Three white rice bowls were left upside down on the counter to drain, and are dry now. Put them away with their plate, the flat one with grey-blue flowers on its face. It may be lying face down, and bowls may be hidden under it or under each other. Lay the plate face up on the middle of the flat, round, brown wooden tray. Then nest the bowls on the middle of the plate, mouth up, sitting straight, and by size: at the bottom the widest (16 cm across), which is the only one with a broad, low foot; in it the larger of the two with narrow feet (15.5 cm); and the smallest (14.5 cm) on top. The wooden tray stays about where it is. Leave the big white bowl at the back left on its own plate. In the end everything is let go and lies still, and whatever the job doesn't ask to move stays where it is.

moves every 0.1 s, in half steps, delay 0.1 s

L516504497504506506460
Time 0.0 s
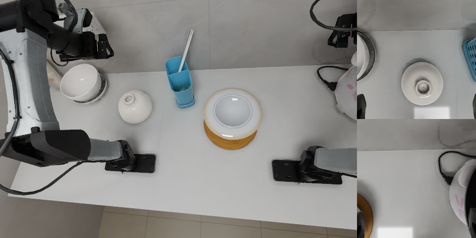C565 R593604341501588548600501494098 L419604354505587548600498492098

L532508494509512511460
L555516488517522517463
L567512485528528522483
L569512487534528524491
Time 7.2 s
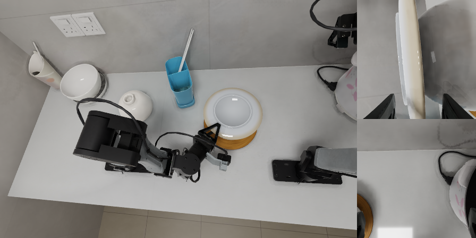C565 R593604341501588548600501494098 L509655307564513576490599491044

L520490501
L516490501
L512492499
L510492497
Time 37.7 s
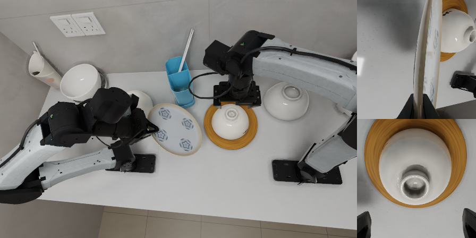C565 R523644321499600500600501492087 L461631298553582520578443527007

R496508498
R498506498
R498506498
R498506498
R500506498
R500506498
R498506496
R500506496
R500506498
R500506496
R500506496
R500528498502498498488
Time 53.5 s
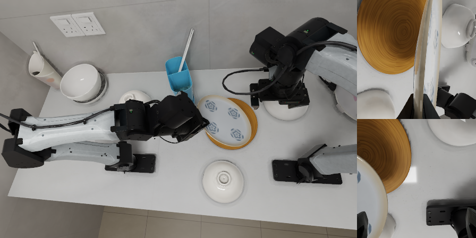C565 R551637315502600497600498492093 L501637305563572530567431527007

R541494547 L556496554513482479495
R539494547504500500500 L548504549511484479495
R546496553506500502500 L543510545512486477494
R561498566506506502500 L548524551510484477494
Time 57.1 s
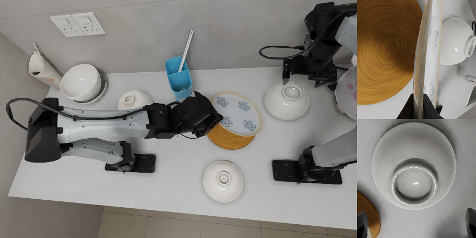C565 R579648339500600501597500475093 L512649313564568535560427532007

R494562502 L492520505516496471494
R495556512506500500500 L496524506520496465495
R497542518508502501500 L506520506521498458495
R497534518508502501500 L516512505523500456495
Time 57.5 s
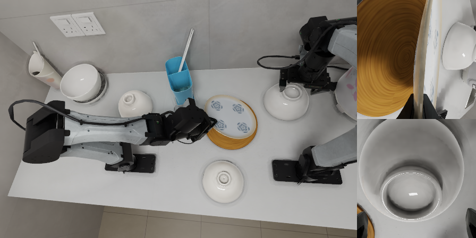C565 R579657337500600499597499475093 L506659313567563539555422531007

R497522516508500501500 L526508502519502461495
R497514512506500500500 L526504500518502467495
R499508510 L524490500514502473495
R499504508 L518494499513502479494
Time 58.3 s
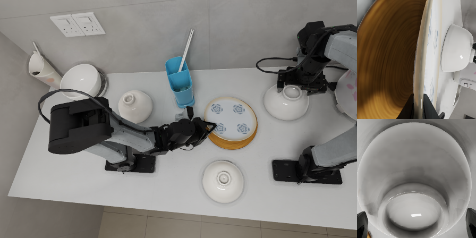C565 R579661339500600502597500475093 L507669314575549544542413524007

L502508494506504496495
L501514492506504498495
L497518492506504500494
L497520492
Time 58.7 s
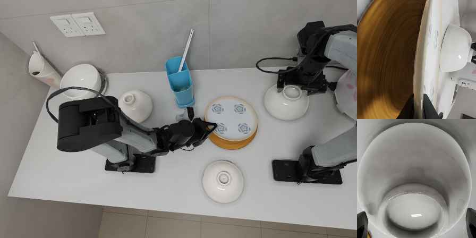C565 R579661339500600502597500475093 L508669314577546545540411524007

L495518490
L493516490
L491516491502504504495
L491516491502504504495
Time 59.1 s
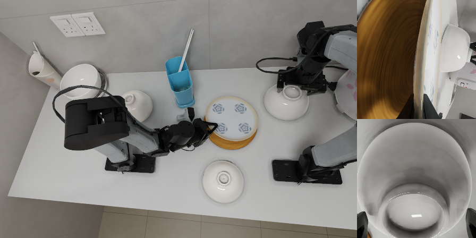C565 R579661339500600502597500476093 L508670314577545545538411523007

L491514491502504504495
L493514490502504506495
L493514490502504506495
L493514490502504506495
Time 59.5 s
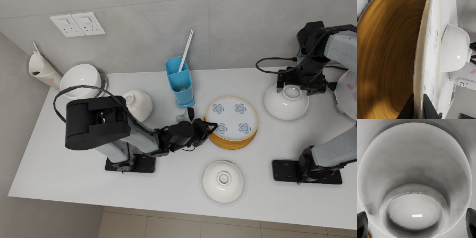C565 R578661339500600502597500475093 L508670314577544545538410523007

L491514491502504506495
L491514491502504506495
L491514491502504506495
L493514490502504506495
L493514490502504506495
L493514490500504504495
L493514490
R500502500500500500460 L493514490500504504524
R500500500500500500460 L493514490500504504524
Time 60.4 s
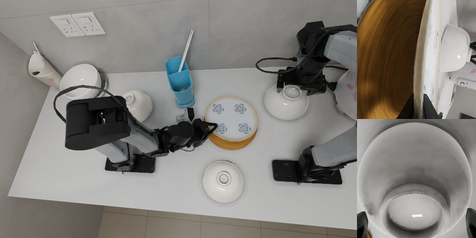C565 R578661339500600502597500475084 L508670314577544546538410522009

R500500500500500500460 L493516490500504506518
R500500500500500500460 L489526491499504512500
R500500500500500500460 L487530489499504514500
R500500500500500500460 L485532489499504514500
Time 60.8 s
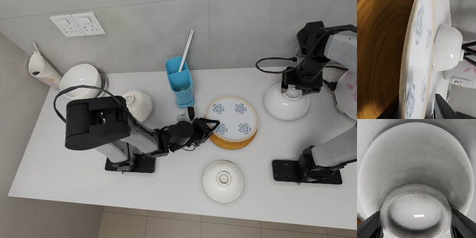C565 R578661339500600502597501475064 L509668314579541546535409521029

L475534484495504518500
L464538478494504525500
L452540471488504531500
L442548468485504537500
L433556467481502545500
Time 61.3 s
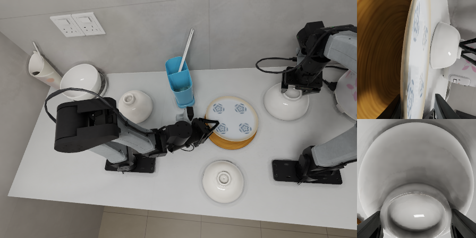C565 R578661339500600502597501475064 L508665313579541545535409522029

L427562463480502552500
L427546465476502558500
L436524470476502560500
L444526476480502556500
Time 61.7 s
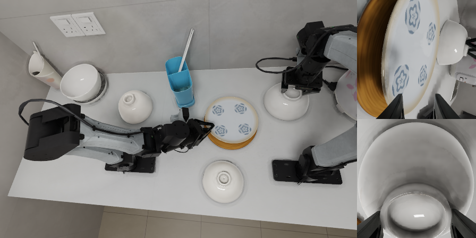C565 R578661339500600502597501475064 L504660310576549542542413526029

L438552476478504562500
L432580475477504566500
L438570476478504562500
L446552478480504552500
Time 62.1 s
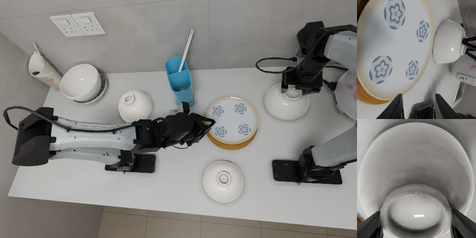C565 R578661339500600502597501475064 L504654309571558540550419530029

L449548482481504545500
L449550482483504543500
L449550484483504541500
L453546483485502539500
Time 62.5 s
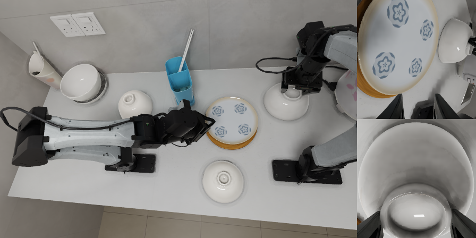C565 R578661339500600502597501475064 L503652309567564538556423532029

L453542485485502539500
L455544485485502537500
L453550483484502535500
L453558483486502535500
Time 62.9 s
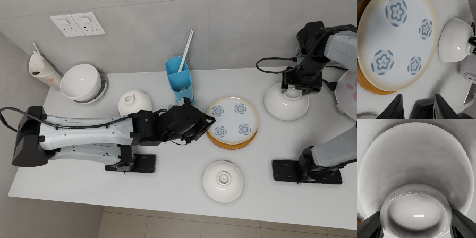C565 R578661339500600502597501475064 L504649309565567536558425533029

L453562483486502533500
L455558485488502531500
L457556485488502531500
L457556485488502531500
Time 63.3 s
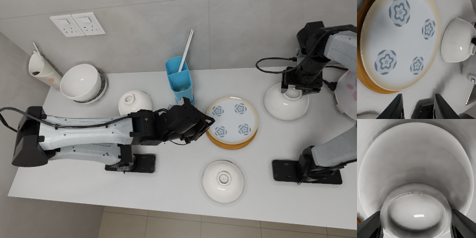C565 R578661339500600502597501475064 L503649309564568536559427534029

L457556485488502531500
L457554485488502531500
L459554487488502529500
L461550489490502529500
L463548489490500527500
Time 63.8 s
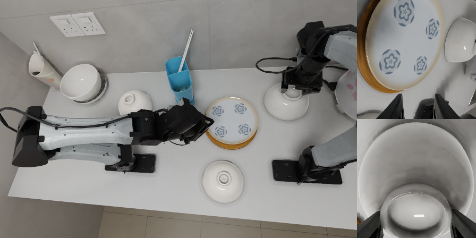C565 R578661339500600502597501475064 L502650308563569535561428534029

L463548489492500527500
L463546489492502525500
L465546488492502525500
L465546488492502525500
L465546488492502525500
L465546488492502525500
L465546488492502525500
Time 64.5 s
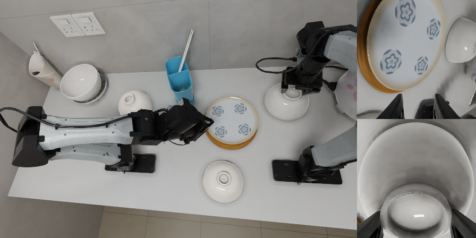C565 R578661339500600502597501475064 L502651308563570534561429535029

L465544490492500525500
L469536492493500521500
L474526494495500516500
L480520495497500512500
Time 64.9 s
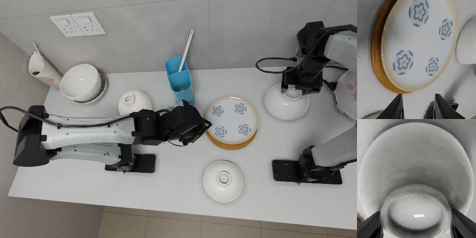C565 R578661339500600502597501475064 L500654307559574532565433536029

L482516497497500510500
L484516497499498510500
L482516497499498510500
L484516497499498510500
L484516497499500510500
L484514497499500510500
L484514497499500510500
L484516497499500510500
L484514497499500510500
L484514497499500510500
L484514497499500510500
R500488500 L476498504500502502527
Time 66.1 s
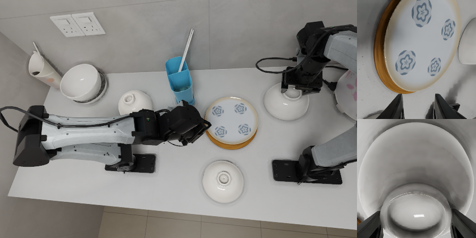C565 R578661339500600502597501475064 L500654307558575532566434536029

R500474500 L471482510501506492527
R482436499503498510490 L463458519504512478514
R462398499507496520490 L459446519508518469500
R436386497512492533490 L467440514510522465500
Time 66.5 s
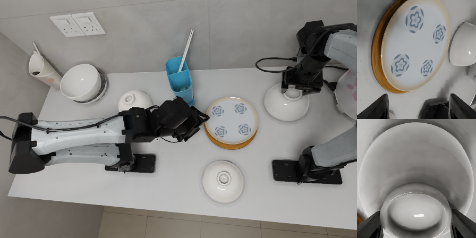C565 R577659339499600500597501476064 L496649311564570533560428536056

R415388488515488545490 L478436508511524461500
R406404475512486551490 L486438499511524463500
R404414471508486554490 L488438495513524463500
R423428481509488543490 L493452490512522471500
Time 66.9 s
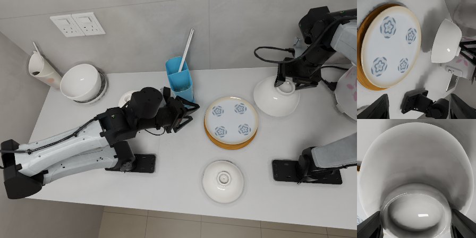C565 R566647337481598503596520481064 L490638315578553533545416529056

R421424486511488545490 L493448492512522469500
R417418488513488549490 L491444491514522467500
R427422489515490545490 L491452493512518471500
R419414486516488551490 L487442487514520467500
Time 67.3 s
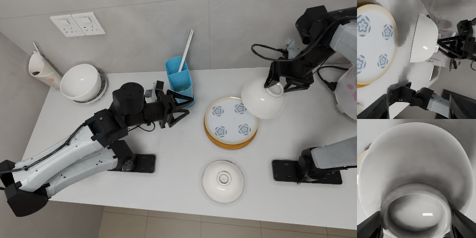C565 R556643334463593501592536485064 L487630317587538532532408523056

R411408484516486555490 L485428485517522463500
R398400479514482563490 L477414488521520456500
R394392477515482567490 L475404482525522454500
R396386477515482571490 L474396474527524454500
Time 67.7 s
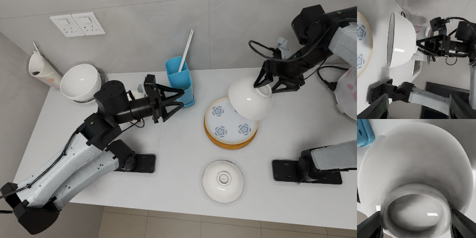C565 R545637331446584498584554491064 L483619318593519531515402515056

R398380477515482573490 L472388468529526456500
R402376477517480575490 L508400469526524464500
R406374479517480575490 L542414473522522472500
R412370478519478575490 L544444477515518481500
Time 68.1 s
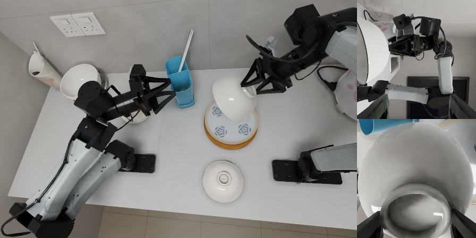C565 R533628327427568494569573497064 L480605317597497526496400502056

R420372478519476575490 L524458494511506487500
R441390482516480563490 L500462504511496487500
R450394479514480559490 L496466500511496489500
R458400477514480555490 L496472498509498491500
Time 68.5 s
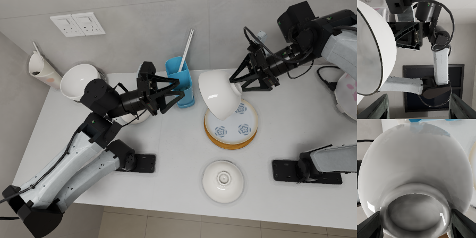C565 R523619326414551490550586504064 L485602315598493519493400501056

R462400475514480553490 L498476498508498493500
R468406476513482549490 L498478498506498494500
R481424479511486539490 L498480498506498496500
R489440483510490529490 L498480496506500496500
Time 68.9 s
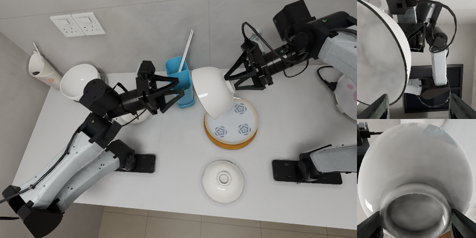C565 R518614324409539485539592507064 L485601315598492519492400500056

R495450482508492522490 L498480496506500496500
R497456484505494520490 L498480496506500496500
R499462484503494516490 L498482496506500496500
R499468484503496514490 L498482496506500496500
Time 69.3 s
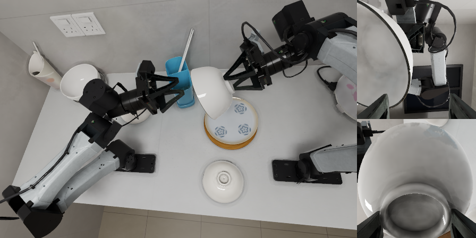C565 R518614324409538484538592506064 L485601315598492519492400500056

R499472486501496512490 L498482496506500496500
R499470488503496514490 L498482496506500496500
R497466490507496514490 L498482496506500496500
R497464492507496514490 L498484496506500496500
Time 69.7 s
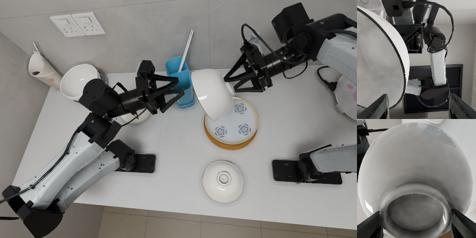C565 R518615323409539483539592503064 L485601315598491519491400499056

R497464492507496516490 L498486496506500496500
R497462492507496516490 L498490498
R497462492509496515490 L500494498
R497462492509496515490 L500496498
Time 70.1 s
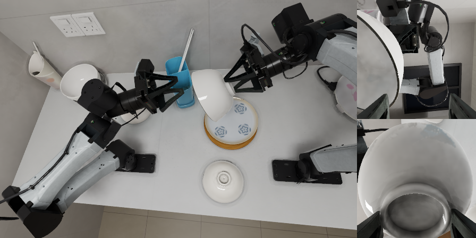C565 R518615323409539483539592503064 L485599315598490519490401498056

R497462492509496515490
R497462492509496515490
R497462492509496515490
R497462492507496516490
R497464492507496516490
R496468494507496514490
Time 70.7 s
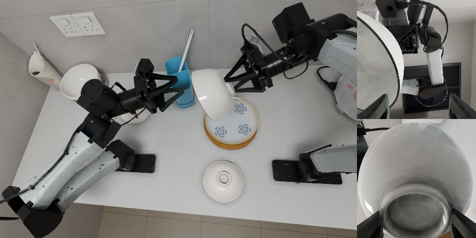C565 R518614323409538483538592504064 L485599315598489519489401497056

R496474496505496512490
R496476498505496512490
R498476498505496512490
R498476498505496512490
R498476498505496510490
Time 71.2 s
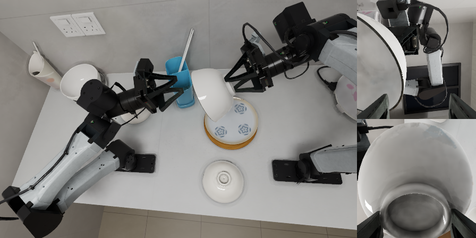C565 R518613322409537483537593504064 L485599315597489520489401496056

R496478498505496510490
R496478498505496510490
R498478498505498510490
R498478500505498510490
R498478500505498510490
R496478498505498510490
R496478498505498510490 L520504503498498498500
R498478500505498510490 L536504503496498496500
R498478498505498510490 L542506505496498496500
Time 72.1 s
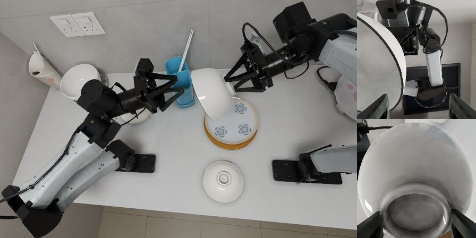C565 R518613322409537483537593504064 L486598315597488519488401496056

R498478498505498510490 L539508515496494498500
R498478498505498510490 L529502518498492496500
R498478498505498510490 L525498516500494496500
R498478498505498510490 L521496513502494496500
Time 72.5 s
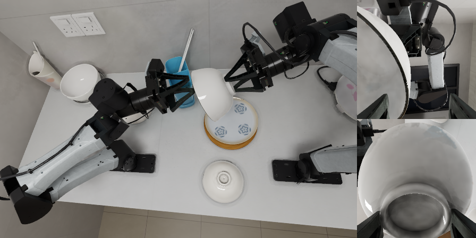C565 R518613322409537483537593505064 L492600315597488519488401499056

R498478498505498510490 L515494509
R498480498503498508490 L514492505
R498486498502498506490 L514492505
R498492500 L516492505
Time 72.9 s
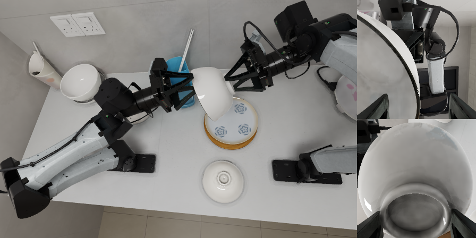C565 R518611322408535483534594506064 L494600317597487521487401499056

R498492502 L516490503
R498494502 L512486503
R498494502 L508482499
R500494502 L506482500
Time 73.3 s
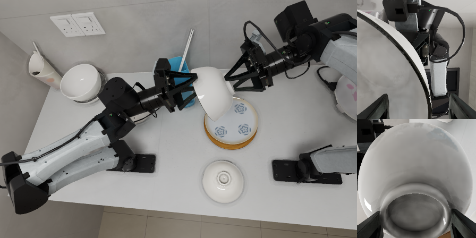C565 R518611322408534483534594506064 L496601317597488522488401501056

R500494502 L504484498
R500494502 L504484500
R498494502 L504484500
R498494502 L504486500
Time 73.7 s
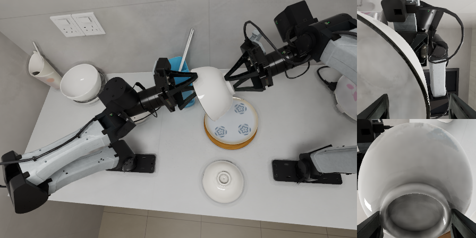C565 R518611322408534483534594506064 L497601317597488522487401500056

R500494502 L504486498
R500494502 L504486498
R500494502 L504486498
R498494500 L504486498
R498494500 L504486498
R498494502 L502488500
R500494502 L502492500
R500494502 L502494500
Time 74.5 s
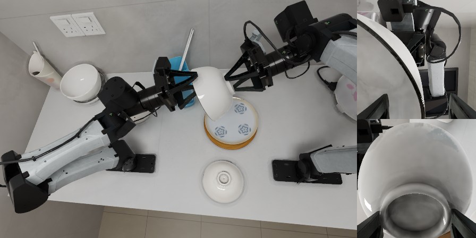C565 R518611322408534483534594506064 L497600317597487522487401500056

R500494502 L502494500
R500494502 L502494500
R500494502 L502494500
R498494502 L502494500
R498494500 L502494500
R498494500 L502494500
R500494502 L500494498
R500494502 L500496498
R500494502
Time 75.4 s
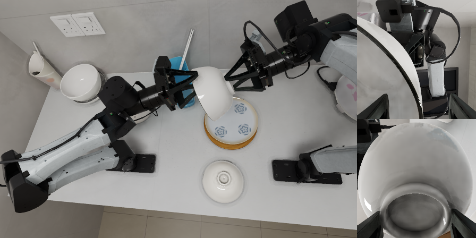C565 R518611322408534483534594506064 L497599318597487522487401499056

R500494502
R500494502 L500498498500502502460
R498494502 L500498498500502500460
R498494500 L500500500500502502463
R498494502 L502506500498502502483
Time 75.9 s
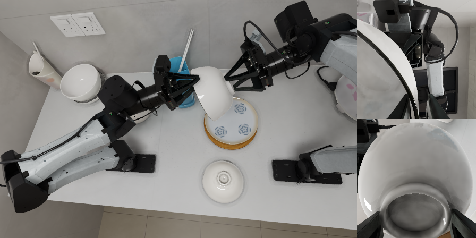C565 R518611322407534483533594506064 L497599317597486522486401498012

R500498502 L500502498500502500495
R500496502 L502502498500500500495
R500496502 L500500498500502500495
R500496502
R500496502
R500496502
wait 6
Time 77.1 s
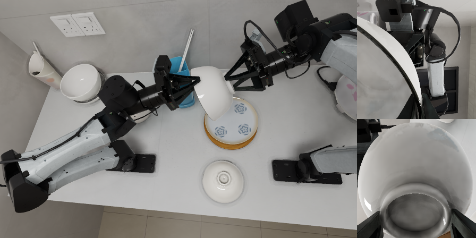C565 R518610322408534483533594507064 L497599317597487521487401499007

hold
R500500500500500502524 L502504498
R500500500498500502524 L502504498
R498500500500498502522 L502504498
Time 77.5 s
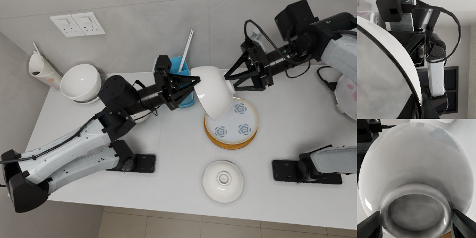C565 R518609322407533483532594507076 L498599317597487521487401499006

R500512502 L498496500
R500512502 L498496500
R502512504 L498496500
R502512504 L488496495502498500495
R502514504 L477494492504498500495
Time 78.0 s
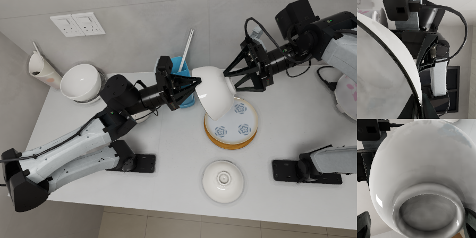C565 R517608322407532482531595507088 L498600317597488520488401499006

R512514505500502494500 L477480480520502503495
R527518508497502490500 L482466471534506506495
R546520521503504488500 L500472470541510515495
R558528530505504484500 L510470469545512519495
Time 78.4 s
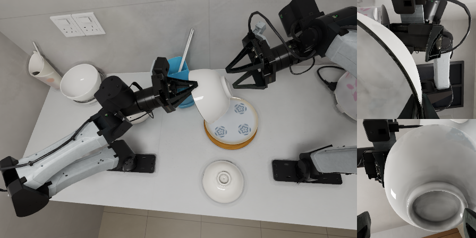C565 R519604322405528483526596510088 L496600314598492516492400494006

R565536540513502483500 L518470471550514523495
R565534542519500485500 L524484472548514527495
R553534534527496488500 L530498474546516531495
R538538525531492488500 L532508476544516533495
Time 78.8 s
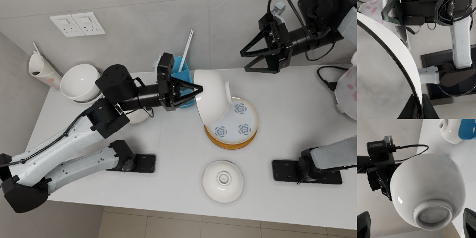C565 R528600332404528492526594522088 L499600311600505507507403478006

R521544509519492487500 L531510480546518533495
R512546501507494485500 L529508482546518531495
R510548497495496484500 L527506488546516531495
R508548495489496485500 L527506490546516531495
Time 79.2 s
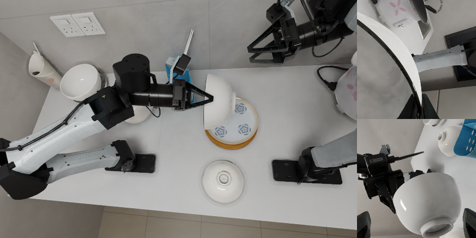C565 R531599334404528495524589538088 L505606307596526497523410462006

R508548495487498485500 L528508492546518531495
R508548497485498485500 L526512494546518531495
R508548497485498485500 L522514496546518533495
R508548497485498483500 L520516497546518533495
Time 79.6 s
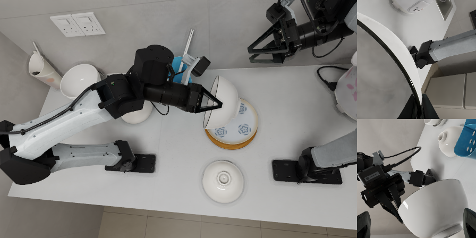C565 R531599334404528495524589539088 L510610304589545492534424446006

R506548498485498483500 L518514499544520533495
R508548499485500483500 L516516501544520533495
R508550499485500483500 L514518505543520535495
R508550499485500483500 L512522505543520535495
